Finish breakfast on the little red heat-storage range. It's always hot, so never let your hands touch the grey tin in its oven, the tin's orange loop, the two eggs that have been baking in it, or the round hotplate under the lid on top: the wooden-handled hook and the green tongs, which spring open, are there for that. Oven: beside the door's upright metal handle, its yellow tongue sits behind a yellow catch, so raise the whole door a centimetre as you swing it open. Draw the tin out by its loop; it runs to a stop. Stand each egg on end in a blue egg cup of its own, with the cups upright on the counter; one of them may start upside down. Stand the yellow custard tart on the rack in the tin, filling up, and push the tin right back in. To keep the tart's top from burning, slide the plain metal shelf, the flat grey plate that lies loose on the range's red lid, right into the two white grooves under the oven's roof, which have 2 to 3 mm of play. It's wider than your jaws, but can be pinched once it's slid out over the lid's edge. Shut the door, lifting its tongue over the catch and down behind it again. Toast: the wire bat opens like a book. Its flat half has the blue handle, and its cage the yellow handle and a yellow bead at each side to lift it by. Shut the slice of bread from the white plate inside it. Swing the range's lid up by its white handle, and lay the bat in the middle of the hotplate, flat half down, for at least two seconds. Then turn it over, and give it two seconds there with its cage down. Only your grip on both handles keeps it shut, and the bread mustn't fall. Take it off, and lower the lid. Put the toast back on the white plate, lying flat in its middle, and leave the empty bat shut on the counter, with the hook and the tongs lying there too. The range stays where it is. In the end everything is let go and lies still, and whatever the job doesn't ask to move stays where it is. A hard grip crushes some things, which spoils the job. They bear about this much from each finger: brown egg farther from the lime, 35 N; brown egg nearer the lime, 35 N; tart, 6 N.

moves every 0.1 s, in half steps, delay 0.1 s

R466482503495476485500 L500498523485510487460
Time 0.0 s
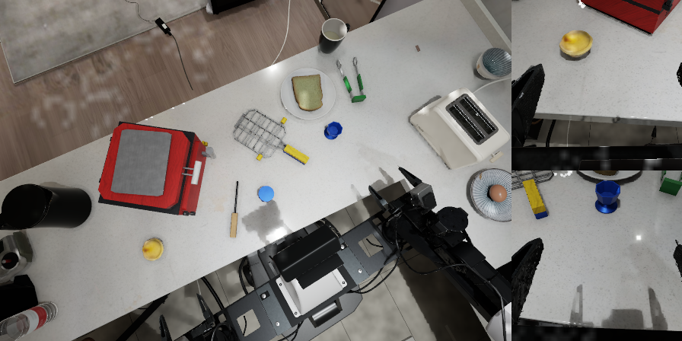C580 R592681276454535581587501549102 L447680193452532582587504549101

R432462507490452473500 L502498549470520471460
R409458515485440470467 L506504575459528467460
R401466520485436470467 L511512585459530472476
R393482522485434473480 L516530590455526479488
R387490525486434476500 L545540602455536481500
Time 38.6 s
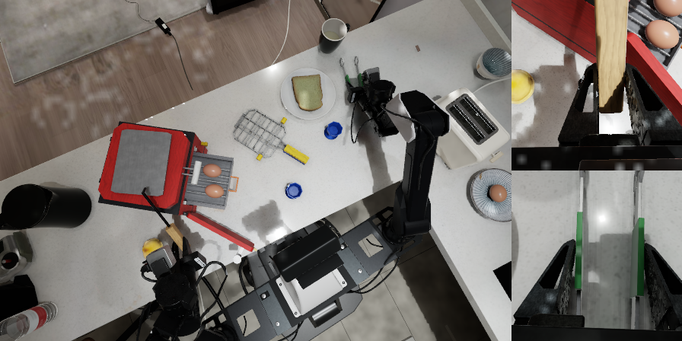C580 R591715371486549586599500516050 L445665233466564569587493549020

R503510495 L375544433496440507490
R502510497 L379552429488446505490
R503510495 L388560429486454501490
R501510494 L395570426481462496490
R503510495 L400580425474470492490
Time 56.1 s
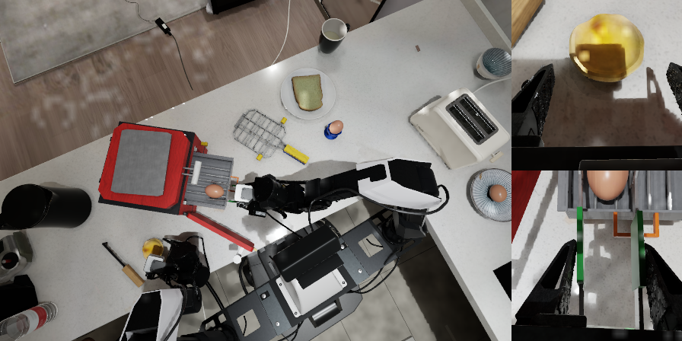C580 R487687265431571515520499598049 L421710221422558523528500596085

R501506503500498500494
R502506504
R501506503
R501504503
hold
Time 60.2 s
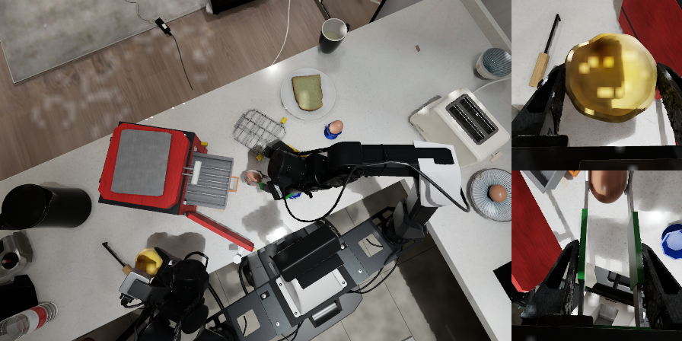C580 R511667270460592498584537539044 L435658224430558543552500586067

R548496513455550486500 L561456537499518502500
R546496512455552486500 L577474563497518501500
R547498515455552486500 L590490584497516501500
R548500516455550486500 L586522600499508502500
R552502518456550484500 L577546604499502502500
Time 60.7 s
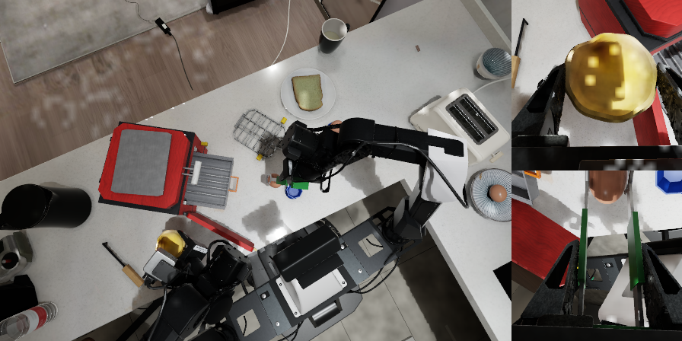C580 R522668273466591476594531483044 L453653239436558550562501579067

R556504518454550483500 L560566604500494500500
R556502518454552483500 L549576604500490500500
R554504522459548483500 L540584603500486500500
R551506520462542485500 L534588602500486500500
R531528511477524492500 L528590597499486502500
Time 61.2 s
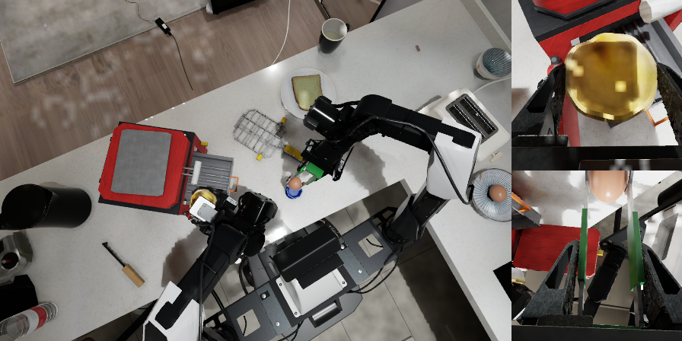C580 R534669277464583457579503439044 L464671264432558545555500583067

R514546503491508495500 L520590590500486500500
R502532497 L504580562500490500500
R502512497 L488568532
L486534508
L493512500
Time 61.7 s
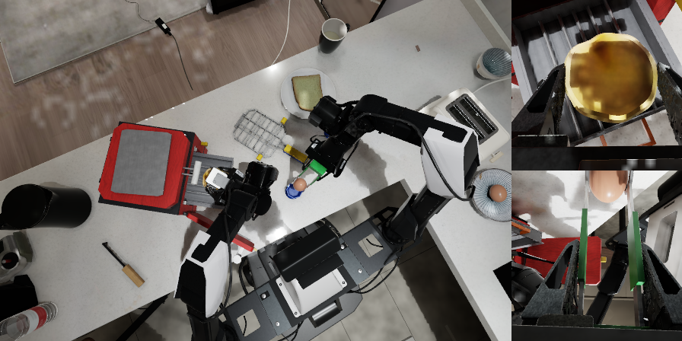C580 R537676278465582455577498436044 L465688277429558539549501587067

R499498497
R499496497
hold
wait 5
R501506498486500513500 L503514499
R500512496472500525500 L504526498
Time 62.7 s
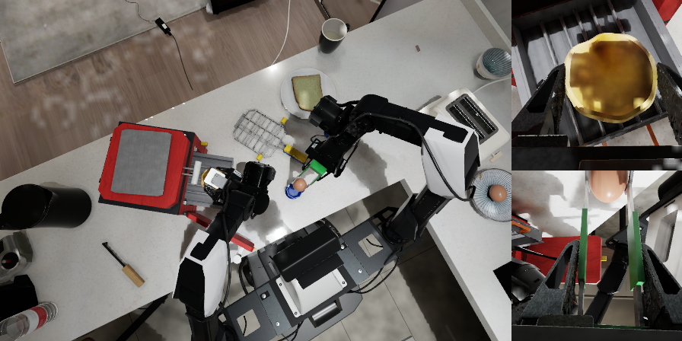C580 R536675277461578451578500438044 L465688277429558540549500587067

R508528502479504513500 L502530497
R506534506490504501500 L501528498
R502530501 L500526500
R500526500 L498524499
R500524500 L497516498
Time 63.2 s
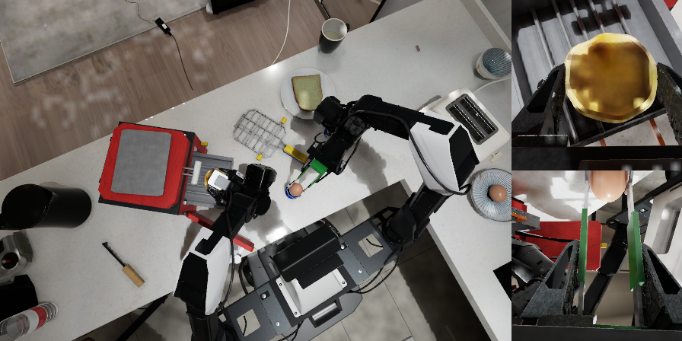C580 R536680277455570445577499437044 L466694277429558541549500587067

R502524501 L498508499
R502516501 L498506499500500500521
R502510501 L498504499500500500521
R500504500 L498504499499500502513
hold
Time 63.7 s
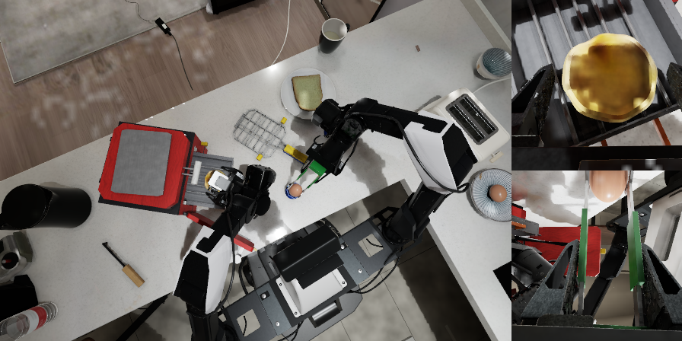C580 R537683277455570445577499437044 L466695277429558541550500587087

hold
hold
hold
R500502500500500500505
R500502500500500500505
hold
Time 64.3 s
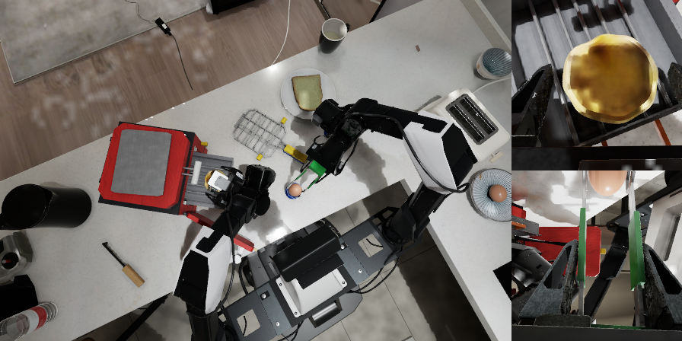C580 R537683277455570444577499437049 L466695277429558540550500587087

hold
hold
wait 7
R499468502 L507472495
R501438503 L517444491
R497418505 L522414490498506483500
